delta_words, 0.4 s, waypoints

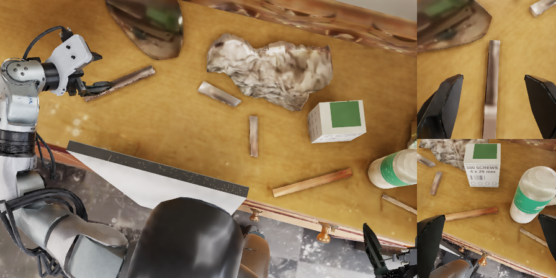R 286 687 -12, -13 58 80, 99 7 12, 82. L -201 809 278, 68 66 31, 45 -5 -89, 56. Camera 897, 0 98 18, 100 0 0

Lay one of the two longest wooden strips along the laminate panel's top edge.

L right 9 down 23 near 1 tipaway 2 cw 4 tipleft 1 close 11
